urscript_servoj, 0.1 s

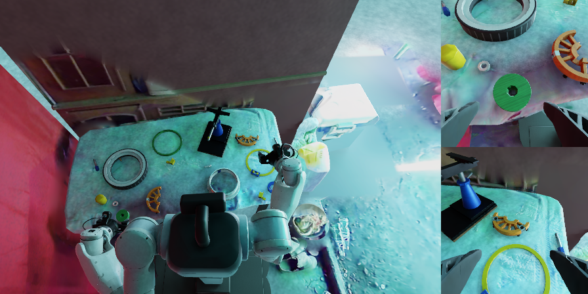R joints -92 -83 116 -117 -27 52 61, 453 -303 179, 77 22 -60, 26 -97 -2, 82. L joints 142 -85 -143 -129 2 40 -56, 172 416 97, 57 -5 -82, -10 -100 0, 76. Camera -169 -33 1320, 50 -3 -86, -5 -100 0
servoj([-1.6036, -1.4428, 2.0323, -2.0430, -0.4763, 0.9162, 1.0635]) # right
rq_move(0) # right
servoj([2.4719, -1.4804, -2.4966, -2.2461, 0.0388, 0.6994, -0.9844]) # left
rq_move(18) # left

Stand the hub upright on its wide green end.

servoj([2.4568, -1.4334, -2.4730, -2.1996, 0.0446, 0.6645, -0.9971]) # left
rq_move(20) # left
